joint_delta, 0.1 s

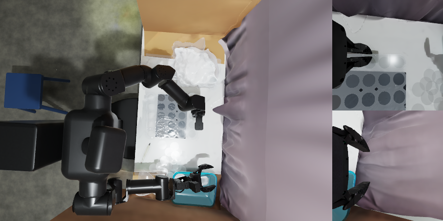R joints 0 -9 3 -89 -8 10 6, 578 -226 200, 95 15 -29, 15 -99 -1, 105. L joints -44 23 -69 -61 -12 30 -50, 479 135 26, 8 -19 -98, -100 -3 -8, 9. Camera 264 112 1470, 0 3 -100, 100 4 0

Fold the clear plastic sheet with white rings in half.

L546588513269472618526491
